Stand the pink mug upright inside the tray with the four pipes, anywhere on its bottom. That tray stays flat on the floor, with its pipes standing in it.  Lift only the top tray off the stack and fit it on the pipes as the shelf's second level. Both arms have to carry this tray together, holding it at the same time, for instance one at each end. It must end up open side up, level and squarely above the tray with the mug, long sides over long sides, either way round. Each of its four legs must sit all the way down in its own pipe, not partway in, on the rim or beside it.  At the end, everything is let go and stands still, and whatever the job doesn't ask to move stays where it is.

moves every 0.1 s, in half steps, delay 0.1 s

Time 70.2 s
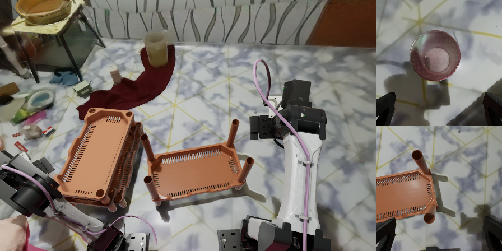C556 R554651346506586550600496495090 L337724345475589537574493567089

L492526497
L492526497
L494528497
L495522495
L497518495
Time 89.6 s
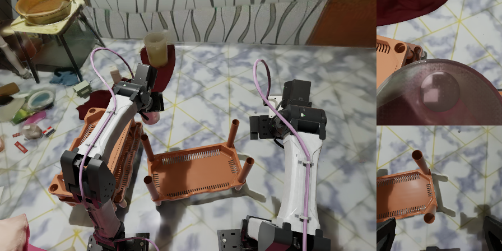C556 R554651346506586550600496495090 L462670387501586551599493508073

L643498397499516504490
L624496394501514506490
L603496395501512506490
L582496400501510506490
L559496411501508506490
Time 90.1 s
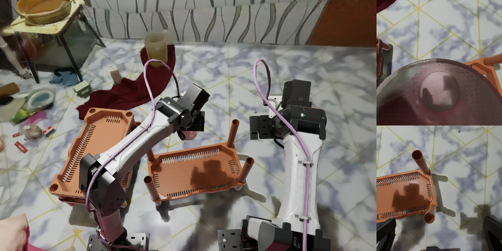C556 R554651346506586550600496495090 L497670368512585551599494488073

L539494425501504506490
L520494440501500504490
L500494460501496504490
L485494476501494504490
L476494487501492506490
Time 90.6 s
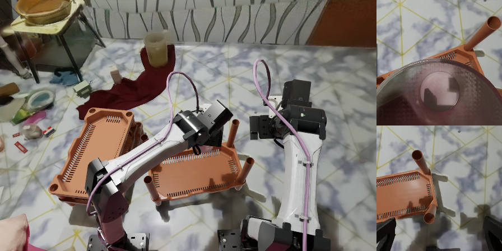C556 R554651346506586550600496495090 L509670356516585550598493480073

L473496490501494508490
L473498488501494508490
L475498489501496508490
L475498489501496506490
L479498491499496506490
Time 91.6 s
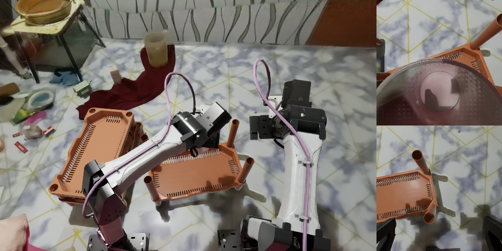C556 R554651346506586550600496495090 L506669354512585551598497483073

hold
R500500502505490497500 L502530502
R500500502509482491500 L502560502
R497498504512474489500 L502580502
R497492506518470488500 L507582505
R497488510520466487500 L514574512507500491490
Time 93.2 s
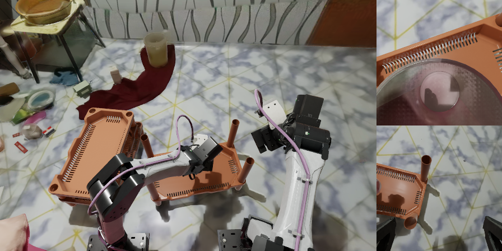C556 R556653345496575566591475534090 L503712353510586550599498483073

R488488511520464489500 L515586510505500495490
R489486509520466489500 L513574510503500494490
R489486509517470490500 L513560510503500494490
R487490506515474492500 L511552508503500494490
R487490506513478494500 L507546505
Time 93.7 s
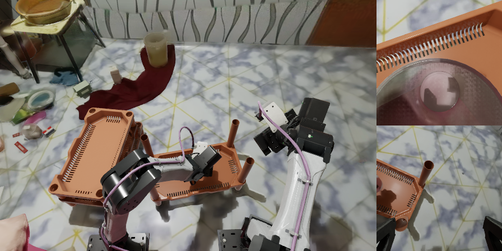C556 R557653345489571570582466546090 L505725353511585551598497483073

R489490505513482496500 L502544502
R492490503510486497500 L500540500
R492492503508490499500 L500540500
R492492503506492501500 L498540500
R492492503506494501500 L496542497
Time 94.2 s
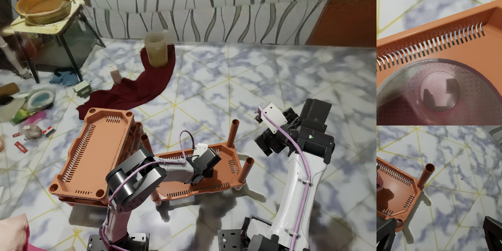C556 R556653346486569571577462551090 L505729354513584552598496483073

R492492501506494503500 L496540497
R494494501504496503500 L496534497
R496496499 L496528497
L496524497
L494524497
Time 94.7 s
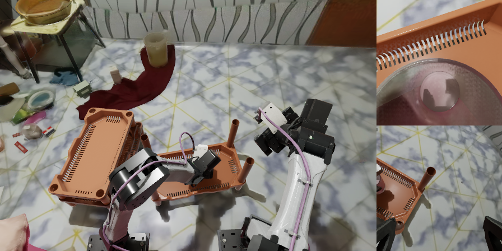C556 R556652346484567572576462552090 L506731354513584552598495483073

L495526495
L495526495
L493522495
L496514497
L498508500
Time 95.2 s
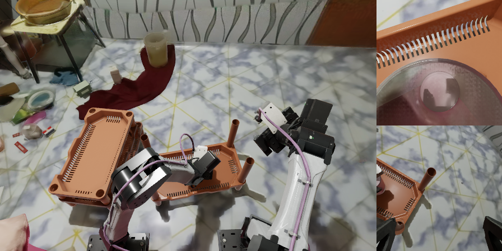C556 R555652346484567573576462552090 L505733354512585552598496483073

L498508500
L498506498498502500517
L500506498498502500517
L501506496498502502513
hold
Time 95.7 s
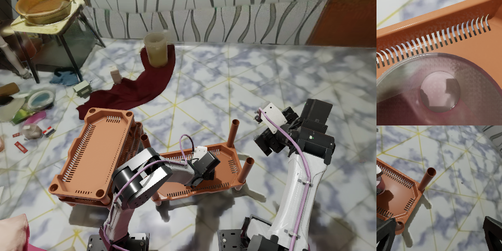C556 R555652346484567573576462552090 L505734354512585552598496483089

hold
L502496500
L499468490
L497440479
L497432477
L499408478
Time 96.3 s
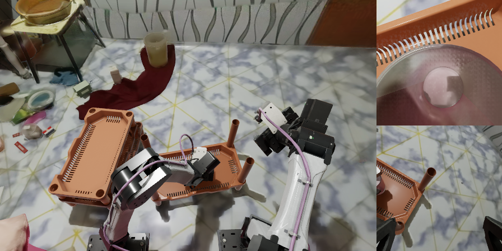C556 R555652346484567573576462552090 L504733352511586550598497482089

L495404475503496496500
L489414478
L484406486502490498500
L480400495502486500500
L478404499502486500500
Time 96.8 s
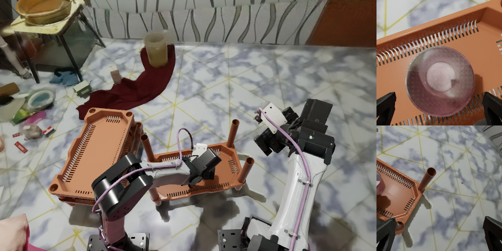C556 R555652346484567573576462552090 L504718349513586550598495483089

R496502501505490495500 L471400502504482501500
R492504503511480491500 L461400503504480501500
R490506503514476490500 L459408504502480502500
R483502506516468488500 L453404504504478501493
R479500507520464487500 L441404504504474503493
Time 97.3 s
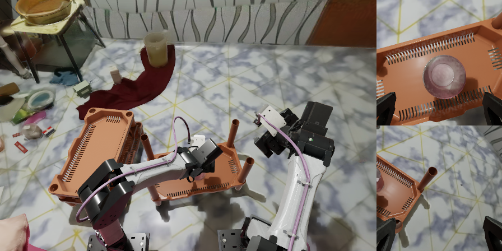C556 R555654345481566573572458556090 L502703349510586551599494490088

R477498509520464487500 L439412502504474503500
R473502506520462487494 L432412497504470501500
R469500508522458485494 L424416494504466501500
R471500506520464487500 L426428492504470501500
R463502507520460487500 L429434490504470501494
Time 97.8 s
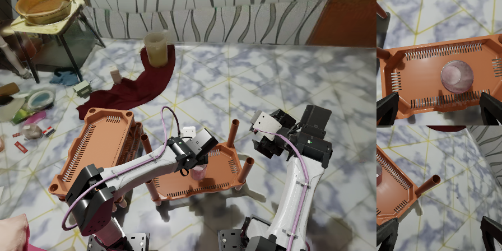C556 R553655346472561574555447564085 L493690349504586551600493504082

R453502506522456485500 L431442488504472501494
R439506506525450483495 L429448488504470501495
R425510506527448481495 L425448488506470501500
R412510506525454483494 L420452483506468499494
R406512505522460487500 L414456480506466499495
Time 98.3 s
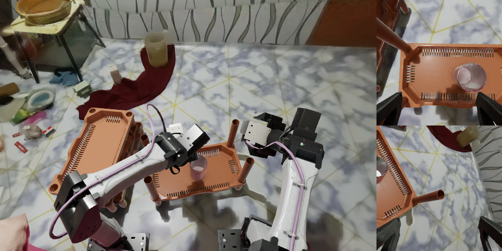C556 R545659347459556572532435569080 L483684347496586550598493519074

R406510507522468489500 L408462477506464501500
R434508509516480490500 L420474479504470503500
R438508512513486492500 L419486475501470504495
R435510515513490492500 L417490472501468504495
R421516513511488491500 L409490469501466504500
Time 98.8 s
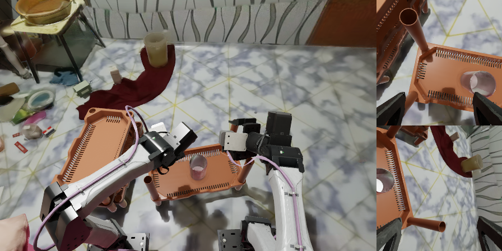C556 R528662347447553566511426567077 L472679344490586550593490535067

R442512514509492495500 L421488473503472505500
R443508518511496495494 L421490473503472505500
R437510518511494493494 L417492470503470505500
R419518515511488493500 L409492469501468504500
R437512516509494495500 L423492473503472505500
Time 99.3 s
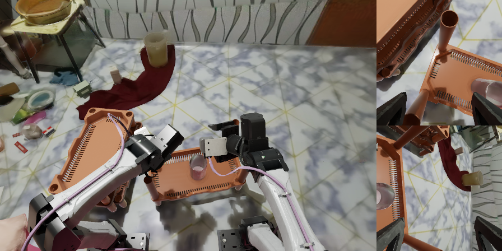C556 R513665346441552562498423563072 L460679340483586548586489550066

R441514520511496495500 L423492471503474505492
R433512519513494496500 L421494469501472504492
R419516517513490494500 L412494466501468504495
R435512517511492495500 L425492470501474504500
R435510519511494495495 L428496466499474504495
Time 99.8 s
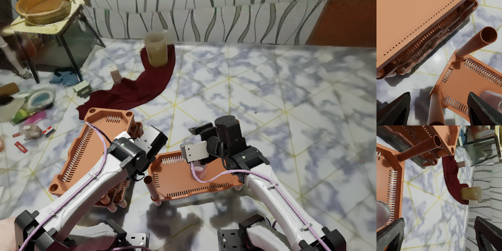C556 R500669347438552558488420559072 L448679337477586545577487563058

R429508518512492498495 L424498465499474506500
R413512514513488496500 L416498462499470504500
R429504515512490498500 L430496466499476504500
R429498516514490498500 L432496464497476504500
R423490520518490498500 L430500464497476504500
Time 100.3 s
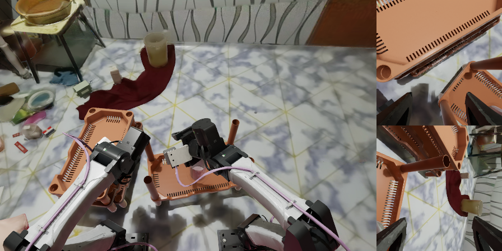C556 R486675347435555553478420555067 L436678333471586541565486575053

R405490517520484499500 L423502459495474503500
R421488517518488500500 L438502463495480503500
R423488518518488500494 L442504464496482501492
R417486517518486498494 L440510464494482501492
R401490515520482499500 L431512460494478499500
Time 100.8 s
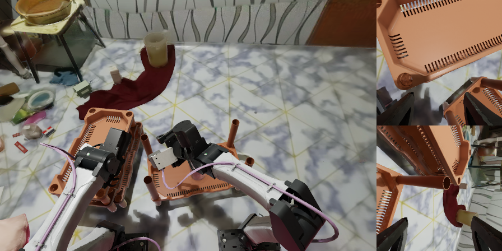C556 R472679348432555549469418548063 L422678328464586535549486586048

R417492513516486498500 L448506469496486499500
R421496513516486498500 L451512471496488499500
R417498513516484498500 L451520475498488500500
R403502513518482498500 L441526472498482500500
R418502509516484498500 L456518480500488500500
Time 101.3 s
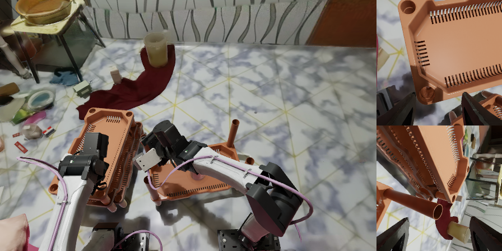C556 R457682350429555544460417539062 L410682322459588526534488593046

R422512509516484498495 L460522484502492500495
R424520512517482496495 L457530486502492498495
R414530512519478497500 L450538481502486498500
R428528508514482498500 L461528489502492500500
R439532506514482498500 L470528498504496501500
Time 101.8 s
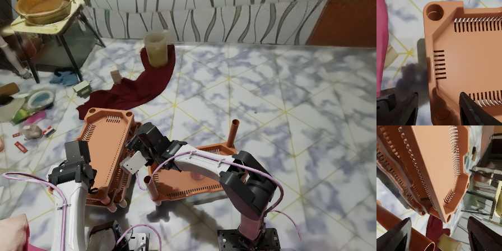C556 R444689352427556539452417529057 L400689317458589519521489597041

R447528505514482500500 L474526500504498501500
R449528507514482502500 L472530496504496501500
R453528504512484502500 L476526499504496503500
R458522500510486503500 L480520499
R458512500510486503500 L484514502504498503500
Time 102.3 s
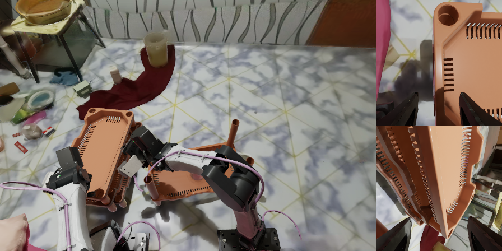C556 R439698353427558536446419521057 L395695316458589517517489598041

R460506500507488505500 L486512500
R466502499507490505500 L490508501
R470506498505492505500 L492508499
R472510496506492503500 L492508499502500500500
R472516496504492503500 L492510499
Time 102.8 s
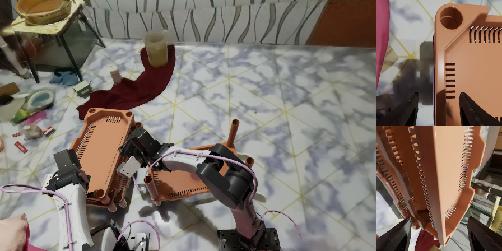C556 R436700354425557535445418517057 L393697316457589518515488598041

R472516496504492503500 L492512497502498500500
R474510496504492503500 L494508499
R476502497503494505500 L496504499
R476496497503494505500
R478496497503494505500
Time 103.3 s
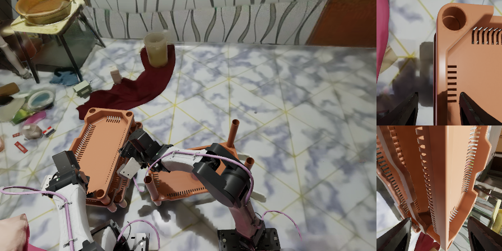C556 R435703354425557534444418515057 L392699316458589518514487598041

R478498497501496504500
R478498497501496504500
R482498496
R488500496
R496500497
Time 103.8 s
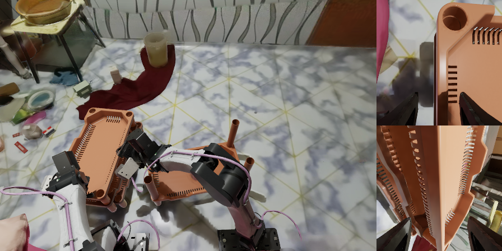C556 R433702354424556533445417514057 L392699316457589518514487598041

hold
hold
hold
hold
R491512507 L490516503
R482522512 L483528508
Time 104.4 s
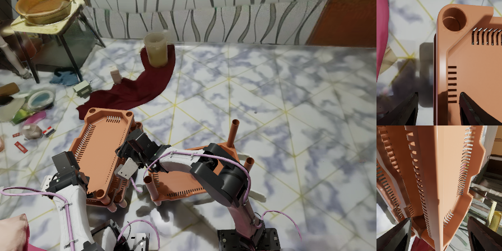C556 R432702354423555533446417513057 L391699316457588518514487598041

R478528515 L478534511
R482524512 L480530515
R487512506 L483516518
R487502506 L486512516
R485500506 L486512512
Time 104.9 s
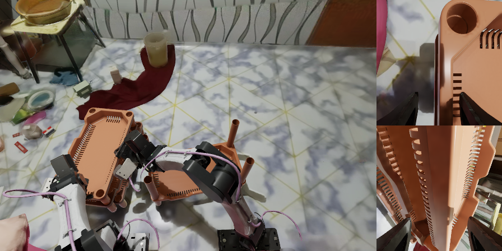C556 R429707356424556532445418514057 L388705316458589517514488598041

R485504506 L489516509
R487510506 L489516509
R489510507 L489516509
R489510507 L489516509
R493504505 L493510507
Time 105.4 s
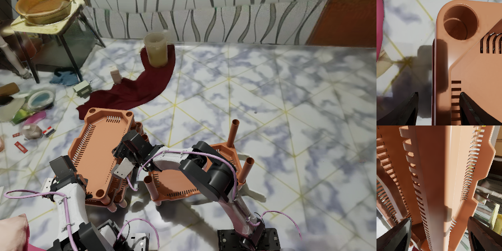C556 R426708357423556532445417513057 L386708317457589518514487598041

R496502501 L495504507
L497500506
L497502504
hold
hold
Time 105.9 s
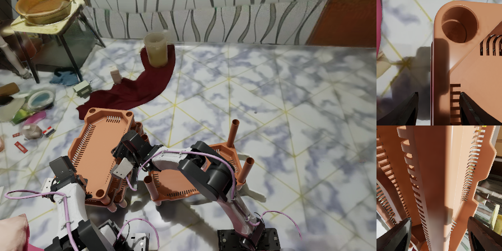C556 R426709357423556532445417513057 L386709318457588518514487598041

hold
hold
hold
hold
R496502501
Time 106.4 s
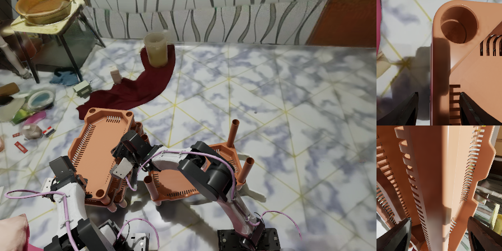C556 R426709357423555532446417513057 L386709318457589518514487598041

R490502503
R484500502 L500500502
R486502500
R494504497
R503506496
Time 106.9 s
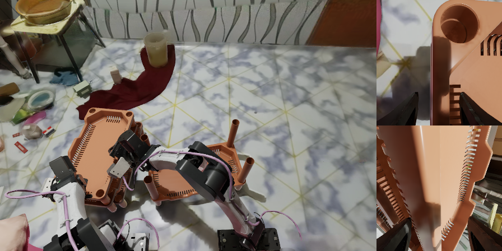C556 R423708358423554533447416513057 L386709318457589518514487598041

R506508499
R506508499
R506508499
R506508499
R504506499
R504506499
R504504501
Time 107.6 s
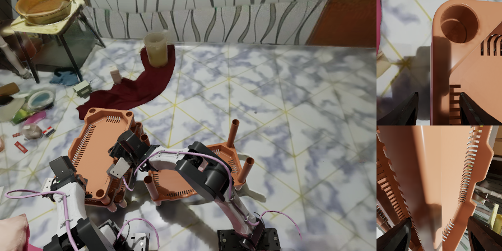C556 R423709358423555533446417513057 L386709318457589518514487598041

hold
hold
hold
R500500500500500500460 L498498500500500502460
R500500500500500500460 L498498500500500502460
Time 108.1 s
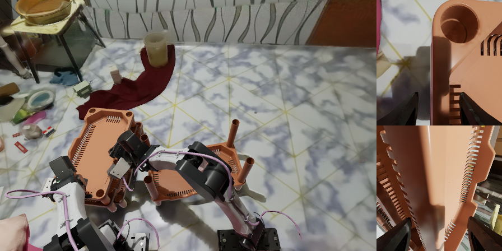C556 R423709358424556533446417513048 L386709318457589518514487598030

R500500500500500500462 L498498500500500502482
R496492501501498504479 L500500498498500500488
R496492501501500504480 L500500498498500500488
R496492501501500504480 L500500498498500500488
R495484505 L500492502
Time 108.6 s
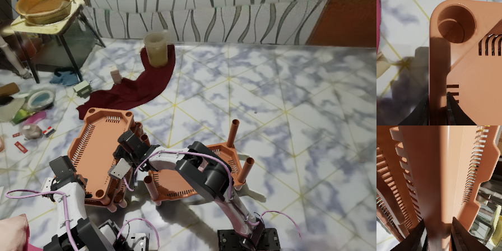C556 R424710357424557532444418513022 L385709318457588518515487598013

R497476508 L499484504
R497476508 L499484504
R495478505 L500488502
R495480503 L500490502
R495480503 L500490502
R495480503 L500490502
R495480503 L500492502
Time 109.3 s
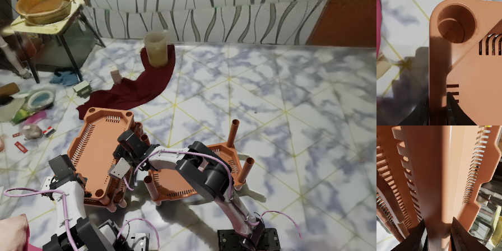C556 R424709358425557532444418513021 L385708318457589518515488598013

R495480503 L500492502
R495482503 L500494500
R495484503
R497484504
R497484504
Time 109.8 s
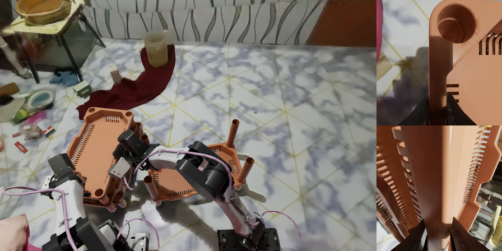C556 R423709358424557532444418514021 L385707318457589517515488598013

R497484504
R497478506 L502492502
R497472508 L501486504
R497462510 L501476508
R498454512 L503472510
R498444512 L502464512
R499438510 L502460512506500499490
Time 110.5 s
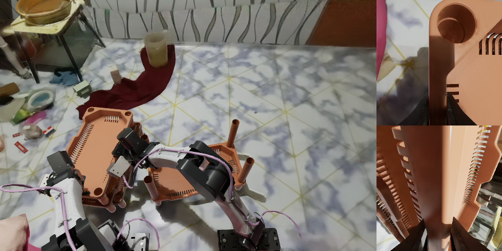C556 R423707358424557530444418515021 L385704318457589515514490598013

R501424508506502503490 L503448510506500499490
R503414506506502501490 L505438511508500499490
R512392502508504501490 L511418510508504499490
R521378497508508501490 L515404508508506499490
R534362490508512499490 L521390507508510497490
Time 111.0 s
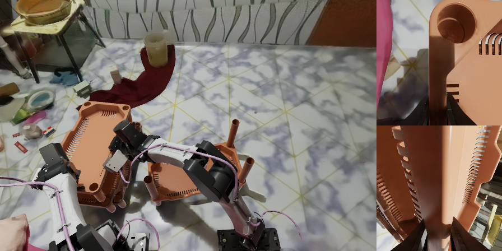C556 R423695358424557530445418515021 L385692319456589515515491598013

R542356490506514499490 L525384506507512495490
R551358483505518497490 L530386504505516495490
R560366476503522496490 L536392501503520492490
R582390465501532494490 L548414507501530492490
R598410459499540494490 L555432514499538492490
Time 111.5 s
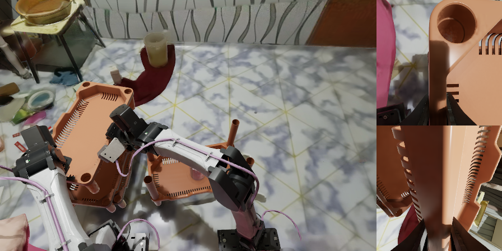C556 R430668355426555539447417516021 L389666319457587522523487596013

R607446458499546494490 L560468522499542492490
R603474458499548496490 L557492526499546492490
R584492465500542498490 L547508527499540494490
R577496470502540500490 L546510533501538496490
R580498473506542501490 L551512541505540497490
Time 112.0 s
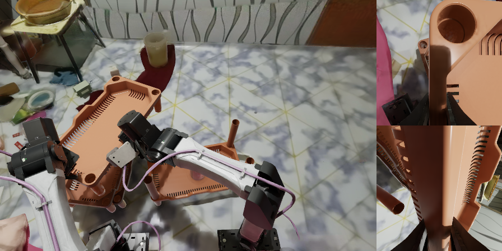C556 R448659346439559554449419530021 L400659321466589530545487589013

R572498478508538501490 L547512541505536497490
R576498476508540501490 L553516544506538497490
R578500478508542499490 L558516550506540497490
R571500484508538499490 L552518548505536495490
R575498484510540499490 L559516555507540495490
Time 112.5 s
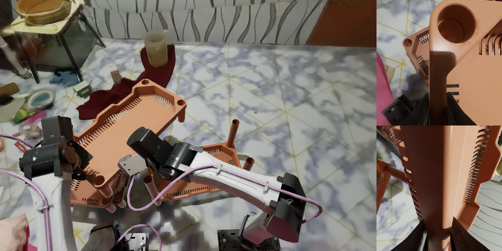C556 R462660339453559566457420541021 L409659325473589536563488577013

R579500483510544499490 L567518560507542495490
R571502485508538499490 L561518557505538495490
R575502486508540497490 L568518560505540495490
R577502486508542497490 L574520563505542495490
R570502487510538497490 L570518560505538495490
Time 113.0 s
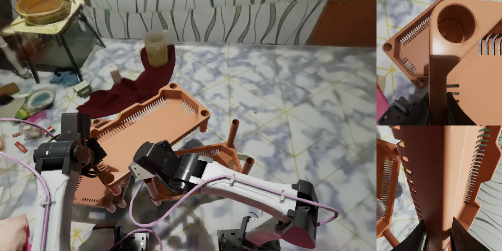C556 R474661334469559575466420549021 L419660331482589541578487562013

R572502488510540497490 L576518561505540495490
R572504490510540497490 L582518564505540495490
R570502489510538497490 L580518562505538495490
R572500492513538496490 L586516564505540493490
R568498493513536496490 L584512562505538493490
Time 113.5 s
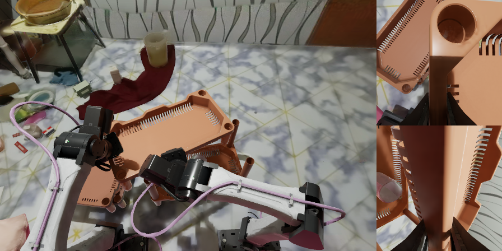C556 R486663329487560579477421556021 L432663339491589544589488543013

R563494495515534496490 L583508560505536493490
R555492499515530496490 L572504552507530493490
R546490502517524494490 L562504545507526491490
R540488503517520494490 L555502540507522491490
R536488505517518494490 L551502539507520491490
